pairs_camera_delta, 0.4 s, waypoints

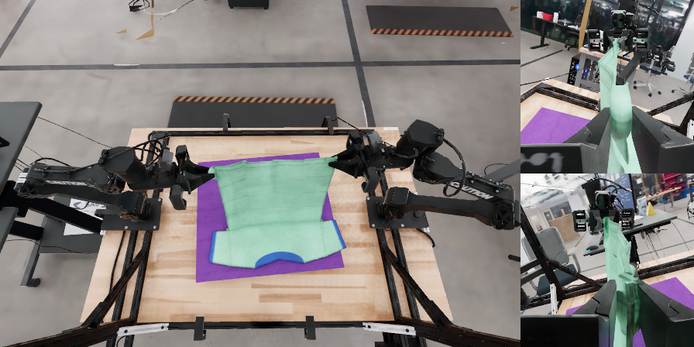R 192 -31 641, -100 6 3, -3 -74 67, 12. L -131 0 633, 99 -9 9, 13 74 -66, 12. Camera 928, -1 -42 -91

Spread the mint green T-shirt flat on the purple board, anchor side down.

R: position x=-2 y=-10 z=+25 rotation rx=-1.4 ry=+1.4 rz=+1.1 grip=-12 | L: position x=-1 y=-11 z=+27 rotation rx=-0.2 ry=-0.2 rz=-0.2 grip=-12
